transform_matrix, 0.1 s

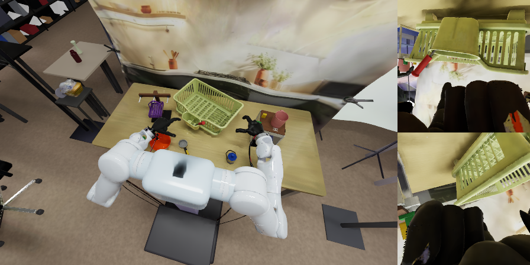R 446 -228 218, 22 87 -45, -97 26 3, 86, tips -28 -82 211, -18 -200 200, -4 -126 111, 10 -126 101, 20 -115 89. L 366 191 177, 12 -87 -48, 92 -8 39, 86, tips -31 104 204, -15 212 198, -1 135 104, 16 126 89, 28 121 85. Camera -138 -92 1042, 50 12 -86, 24 -97 0
right matrix: -0.143 -0.966 0.216 0.446 -0.426 0.257 0.867 -0.228 -0.893 0.032 -0.448 0.218; gripper: 0.086; thumb: -0.028 -0.082 0.211; index: -0.018 -0.200 0.200; middle: -0.004 -0.126 0.111; ring: 0.010 -0.126 0.101; little: 0.020 -0.115 0.089
left matrix: 0.376 0.918 0.124 0.366 0.485 -0.081 -0.871 0.191 -0.790 0.387 -0.476 0.177; gripper: 0.086; thumb: -0.031 0.104 0.204; index: -0.015 0.212 0.198; middle: -0.001 0.135 0.104; ring: 0.016 0.126 0.089; little: 0.028 0.121 0.085

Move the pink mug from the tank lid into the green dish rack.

right matrix: -0.156 -0.961 0.228 0.453 -0.446 0.274 0.852 -0.231 -0.882 0.031 -0.471 0.242; gripper: 0.085
left matrix: 0.390 0.915 0.104 0.360 0.523 -0.127 -0.843 0.185 -0.758 0.383 -0.528 0.173; gripper: 0.076; thumb: -0.027 0.108 0.205; index: -0.011 0.207 0.198
